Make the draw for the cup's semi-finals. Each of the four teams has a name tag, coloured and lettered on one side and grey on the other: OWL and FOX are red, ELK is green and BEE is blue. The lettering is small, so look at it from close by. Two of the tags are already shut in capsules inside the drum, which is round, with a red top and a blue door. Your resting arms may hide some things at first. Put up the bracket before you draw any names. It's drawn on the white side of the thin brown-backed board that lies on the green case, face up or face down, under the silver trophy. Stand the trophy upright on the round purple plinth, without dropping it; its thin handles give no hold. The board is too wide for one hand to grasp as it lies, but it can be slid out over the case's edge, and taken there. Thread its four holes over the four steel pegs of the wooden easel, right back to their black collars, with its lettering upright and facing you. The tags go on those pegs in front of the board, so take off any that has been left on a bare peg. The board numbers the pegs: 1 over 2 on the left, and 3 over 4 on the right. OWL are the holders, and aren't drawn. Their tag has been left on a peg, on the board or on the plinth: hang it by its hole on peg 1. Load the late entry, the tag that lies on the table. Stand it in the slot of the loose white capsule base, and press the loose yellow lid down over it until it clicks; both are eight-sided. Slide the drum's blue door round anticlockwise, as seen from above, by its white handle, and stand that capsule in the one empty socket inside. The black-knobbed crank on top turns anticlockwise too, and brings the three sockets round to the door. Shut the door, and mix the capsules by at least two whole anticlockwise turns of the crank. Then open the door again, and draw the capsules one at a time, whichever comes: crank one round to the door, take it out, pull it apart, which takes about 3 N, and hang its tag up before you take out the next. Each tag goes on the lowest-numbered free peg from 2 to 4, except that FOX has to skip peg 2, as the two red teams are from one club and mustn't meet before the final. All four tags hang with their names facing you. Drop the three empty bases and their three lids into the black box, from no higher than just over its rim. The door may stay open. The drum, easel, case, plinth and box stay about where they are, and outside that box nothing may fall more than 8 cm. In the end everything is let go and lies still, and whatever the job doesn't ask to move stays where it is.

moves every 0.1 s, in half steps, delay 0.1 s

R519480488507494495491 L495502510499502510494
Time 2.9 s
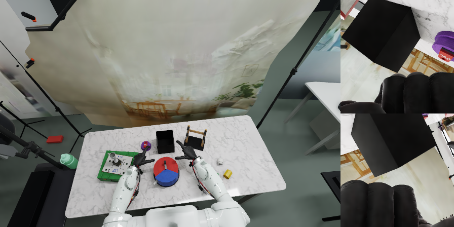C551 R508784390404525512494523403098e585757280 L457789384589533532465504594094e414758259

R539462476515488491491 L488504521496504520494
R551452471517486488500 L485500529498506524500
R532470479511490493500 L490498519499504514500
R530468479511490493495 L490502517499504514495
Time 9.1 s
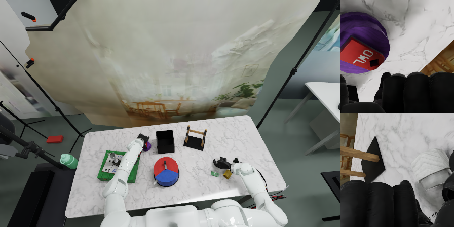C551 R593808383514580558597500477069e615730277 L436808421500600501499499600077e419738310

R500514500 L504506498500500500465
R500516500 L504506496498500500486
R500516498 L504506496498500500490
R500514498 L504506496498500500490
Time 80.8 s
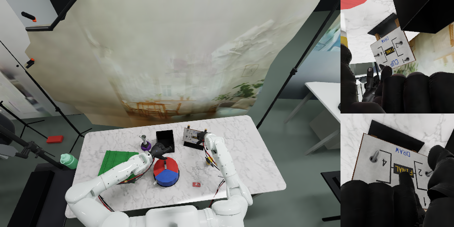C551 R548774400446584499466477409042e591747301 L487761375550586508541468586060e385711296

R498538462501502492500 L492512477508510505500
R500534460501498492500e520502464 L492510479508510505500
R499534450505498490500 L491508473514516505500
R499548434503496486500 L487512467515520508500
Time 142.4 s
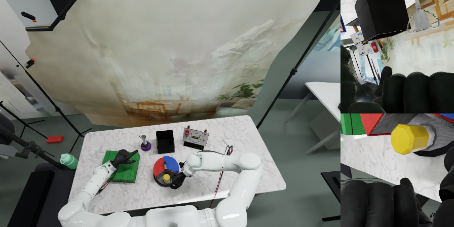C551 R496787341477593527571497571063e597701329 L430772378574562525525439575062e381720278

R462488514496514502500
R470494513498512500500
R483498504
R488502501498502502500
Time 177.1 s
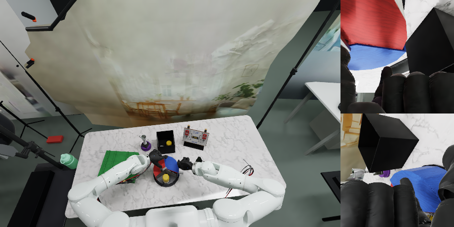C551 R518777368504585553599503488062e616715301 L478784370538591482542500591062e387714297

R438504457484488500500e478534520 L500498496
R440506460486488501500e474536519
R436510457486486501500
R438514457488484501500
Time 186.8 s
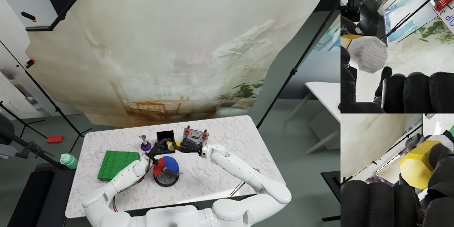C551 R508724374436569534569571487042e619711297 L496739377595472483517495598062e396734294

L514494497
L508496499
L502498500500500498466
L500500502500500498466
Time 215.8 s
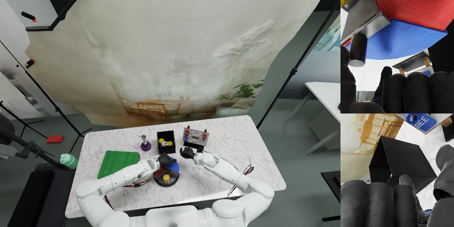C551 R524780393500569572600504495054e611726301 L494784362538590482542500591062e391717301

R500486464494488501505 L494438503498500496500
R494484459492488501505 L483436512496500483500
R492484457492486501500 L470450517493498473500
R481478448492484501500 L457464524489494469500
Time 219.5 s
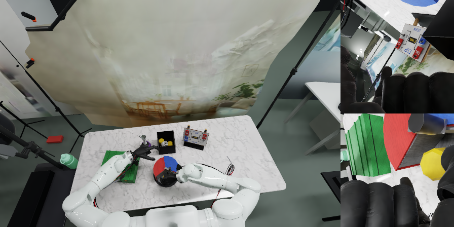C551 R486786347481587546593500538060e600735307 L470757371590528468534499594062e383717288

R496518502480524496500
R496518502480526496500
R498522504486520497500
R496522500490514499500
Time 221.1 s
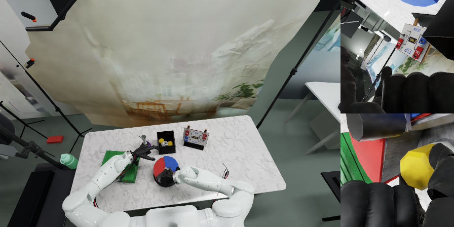C551 R485797347494594534599500517042e595741306 L470757371590528468534499594062e383717288

R500498500500500500491
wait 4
R500470500 L503494490493500491500
R500442500 L506488481484500484500
R497422506 L505490472480502482500
R499422508 L505492474480502482500
R505422509503500510490 L504496478484500484500
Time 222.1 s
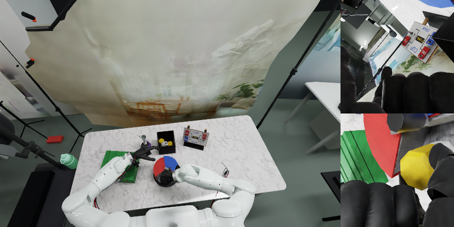C551 R485787346495594533599500517042e596740306 L471754368593514466534505594062e383717287

R511422511504500521490e542456504 L504498482485500488500
R517426512506500523490e551450497 L502498484487500489500
R513452509505500513490 L501500488493502493500
R512450505505500515490 L501502490491502493500
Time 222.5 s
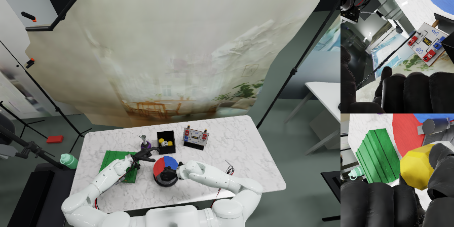C551 R487773348483592535598511517042e602733306 L472752366594502465534511593062e382718286

R511434507506498521490 L501500490487500491500
R517426510506498523490 L503502488487500491500
R511452507505500515490 L503504490491502493500
R514452505507500515490 L501502490493502491500
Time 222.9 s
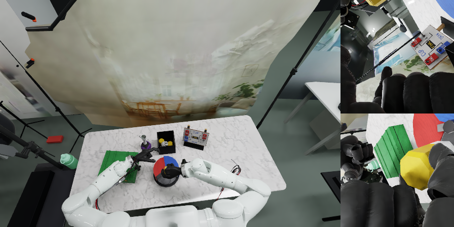C551 R489761349471588537595523519042e608728303 L473751364593493465535515592062e382718286

R514438503506498521490 L501500490491502489500
R517428508508498523490 L503500488487502489500
R511452507507498515490 L503502492491500493500e503514490
R512452505507498515490 L503498488493502491500e503516488
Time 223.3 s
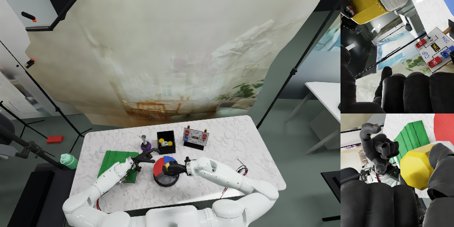C551 R492748350458581541591536522042e614722299 L473751362592483465537519591062e383719285

R514438503508498521490 L506490484493502487500
R517428508510498523490 L506490483493502485500
R512456505505498515490 L503494486495502491500
R510462505505498513490 L505496488495502493500
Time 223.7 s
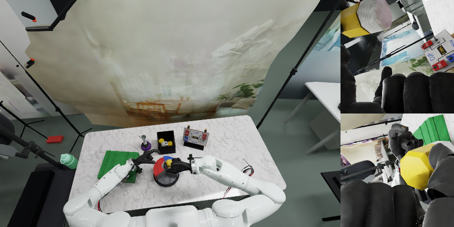C551 R494737351447573543585547525042e617717297 L474749360590474465540520589062e383721284

R510456503505498515490 L505494488495502491500
R512456505505498515490 L505496486497502494500
R508464505505498513490 L505496486497502494500
R506472505505500511490 L505496490e501512488
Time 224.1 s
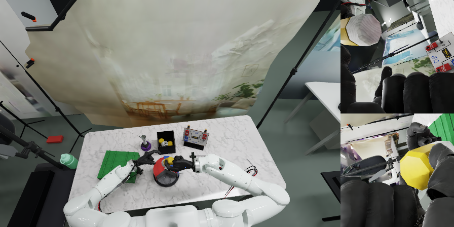C551 R495729351439566544579554529042e619715295 L475747358588468466542520589062e383722283

R508478505503500508490 L503500492498500496500e503514488
R506486503 L502498496
R502494502 L505496492
L509492491498502498500
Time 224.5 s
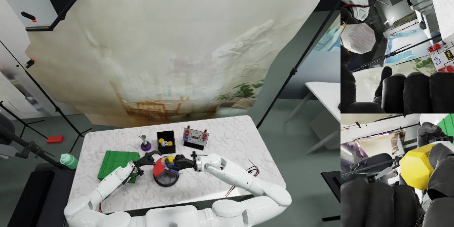C551 R496726351437563544577557529042e620714294 L476747357588466466542520588062e383724282

L509494491
L509496491498500496500
L509496491e503512490
L505498492
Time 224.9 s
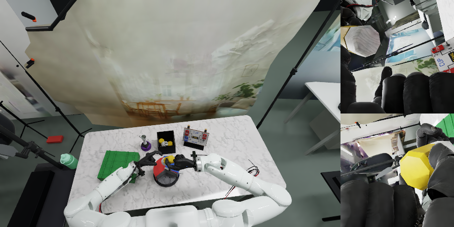C551 R496726351437563544577557529042e620714294 L478745356587464466543520588062e383724281

L502498496
hold
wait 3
L516492498
L528488497500498498500
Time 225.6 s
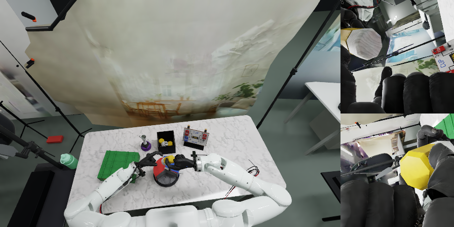C551 R496726351437563545577557529042e620714294 L479745355587463466543520588062e384725280

L531484495
L524488497
L519490496
L517492494
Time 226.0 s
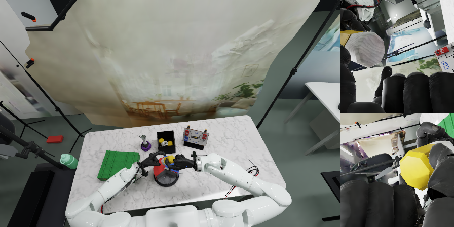C551 R496726351437563545577557529042e620714294 L484743354587463467542520588062e384726281

L515492493
L515492495
L513494495e505512494
L513494495e505512494
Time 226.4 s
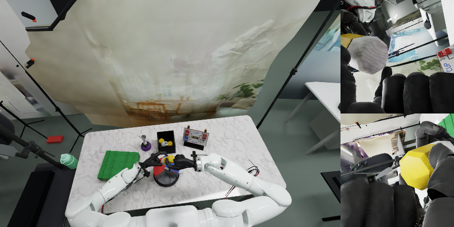C551 R496726351437563545577557529042e620714294 L487741353587463467542520588062e385726281

L508496497502500498466
L504498498502500498466
L500500500500500500486
L500502500500500500490
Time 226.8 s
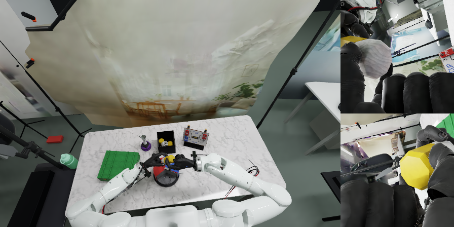C551 R496726352437563545577557529042e620713294 L488741353586462467542518589043e385728280

L500502500500500500490
L500500500500500500490
L500500498
L500500500
L500502500
hold
R504494498 L494508501
R508490499 L488514501
R514482497 L479526504
R519480496 L475532505
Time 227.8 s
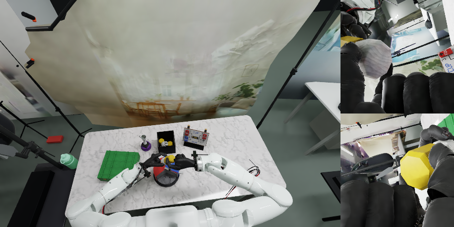C551 R497724351436563544577557529042e620712293 L487742353586463466543518589043e385728280

R520480498 L477532508
R518480498 L481526506
R519494526494506501490 L490514503
R520508556486510503490 L496504502
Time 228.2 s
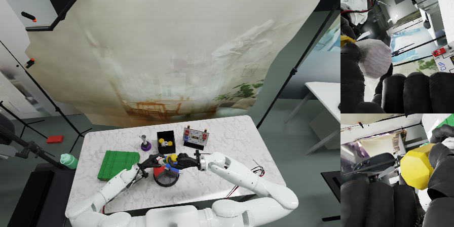C551 R501720352436563544576558528042e622708292 L482748354587463467542519589043e386729280

R522516575481512504490
R515510550488508503490 Le503510492
R513512550488510503490 Le503510490
R516516562484512502490
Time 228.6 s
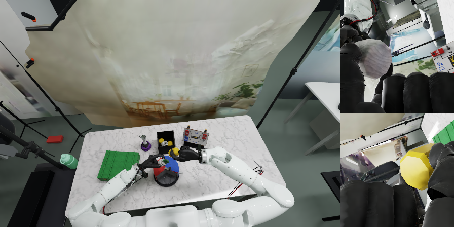C551 R504721362437565542576562518042e620711294 L482748354586463466542519589043e386730279

R518520574481514504490
R513514548488508503490
R507522547488508503490
R504528559483512504490
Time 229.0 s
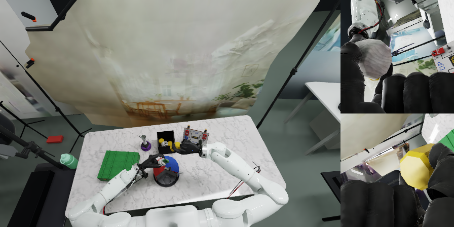C551 R507724374438568539575566505042e617717299 L482748354586462467542518589043e386730279

R505534567481514504490
R498538562481512504490
R492546561481512504490
R488548559481512504490 Le503510490
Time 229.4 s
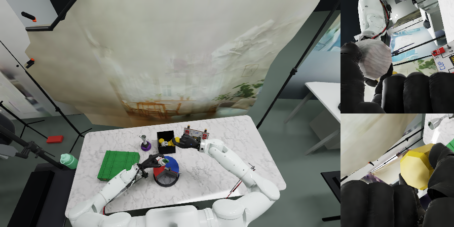C551 R506731387438570536572568490042e611723304 L482748354586462467542519589043e387731279

R484552557481514504490 Le505510490
R481554552481514504490
R477556550481514504490
R487536531488508503490
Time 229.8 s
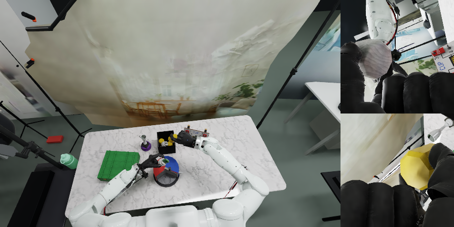C551 R502740398439572533568569474042e604729309 L482748354586462467542519589043e387732278

R487536531488510501490
R486546543484514500490
R479552546482516502490
R481552548482518500490
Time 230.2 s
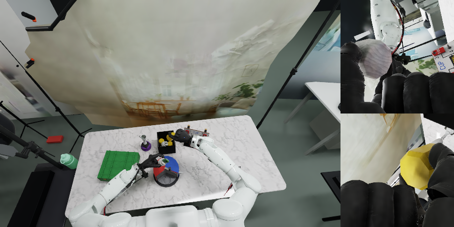C551 R499748406441574531564567462042e597733313 L482748354586462467542518589043e387732278

R481552548480520498490
R482546542482518498490
R482546542482518498490 Le505510492
R483552547480522498490 Le505510490
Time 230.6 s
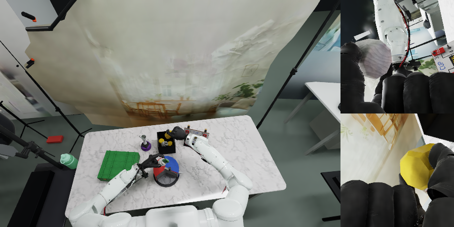C551 R496757415445579529558560445042e588737317 L482748354586463466543519589043e387732278

R484544539484518498490
R484542535484516496490
R488540535484516496490
R487536531486514499490
